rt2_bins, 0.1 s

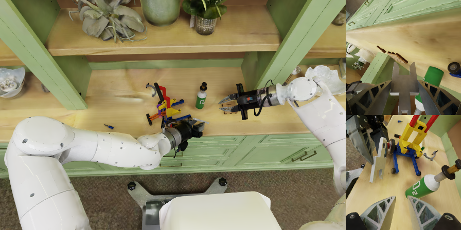R 520 -184 118, 23 74 -63, 89 10 44, 20. L 467 -80 77, 56 -72 -40, 56 69 -47, 37. Camera 85 53 809, 50 -2 -87, -5 -100 0

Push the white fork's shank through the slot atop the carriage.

0 128 128 128 128 128 128 197 133 122 130 117 131 136 255
